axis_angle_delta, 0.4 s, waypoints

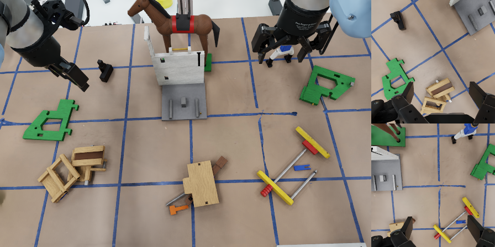R 543 -228 315, 0 1 -100, -1 -100 -1, 87. L 530 291 286, 4 -4 -100, -53 -85 1, 88. Camera 175 -20 791, 40 4 -91, -2 -100 -5

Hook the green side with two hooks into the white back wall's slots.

left position: 4.2 9.0 -8.5; rotation: 0.08 0.01 -1.00 25.4
